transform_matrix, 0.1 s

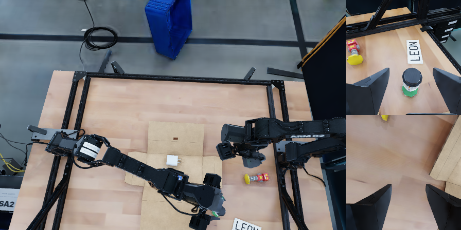R 13 -231 84, -4 13 -99, -34 93 14, 46. L -202 -162 115, -26 -77 -59, -95 31 1, 59. Camera -224 7 992, 38 1 -92, 5 -100 1
right matrix: -0.939 -0.343 -0.037 0.013 -0.344 0.930 0.131 -0.231 -0.011 0.136 -0.991 0.084; gripper: 0.046
left matrix: -0.180 -0.949 -0.257 -0.202 -0.558 0.314 -0.768 -0.162 0.810 0.005 -0.586 0.115; gripper: 0.059

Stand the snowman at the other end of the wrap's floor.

right matrix: -0.744 -0.667 -0.019 0.012 -0.664 0.737 0.129 -0.231 -0.072 0.109 -0.991 0.084; gripper: 0.045
left matrix: -0.177 -0.949 -0.262 -0.202 -0.558 0.316 -0.767 -0.162 0.811 0.010 -0.586 0.115; gripper: 0.060
